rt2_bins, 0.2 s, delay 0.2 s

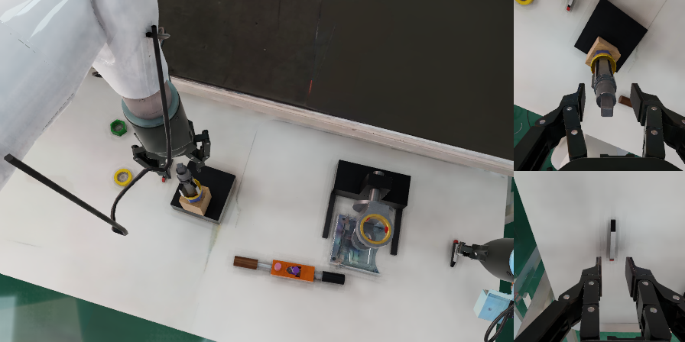R 457 -398 68, 24 -3 -97, 9 100 -1, 24. L 461 186 246, 0 0 -100, 43 -91 0, 49. Camera 232 5 931, 34 7 -94, 20 -98 0

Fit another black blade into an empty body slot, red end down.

0 131 129 118 128 128 128 190 128 128 128 128 128 128 255
